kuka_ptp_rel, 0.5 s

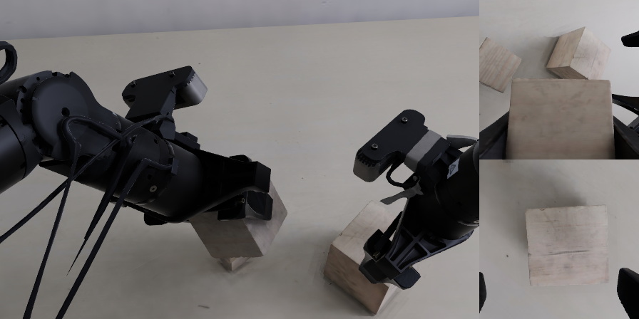R joints 18 87 -54 14 51 -32, 275 -168 132, 15 24 -96, 68 -73 -7, 99. L joints -33 93 -69 -34 48 -1, 279 6 200, 14 -59 -79, -29 -79 54, 60. Camera -18 12 686, 59 -3 -81, -5 -100 0

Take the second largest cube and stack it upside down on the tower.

R: PTP_REL {A1 1.08, A2 1.49, A3 -0.08, A4 -2.49, A5 -1.57, A6 0.70}
R: GRIP(99.8)
L: PTP_REL {A1 -1.85, A2 3.17, A3 -0.49, A4 8.77, A5 -5.25, A6 12.61}
L: GRIP(19.7)
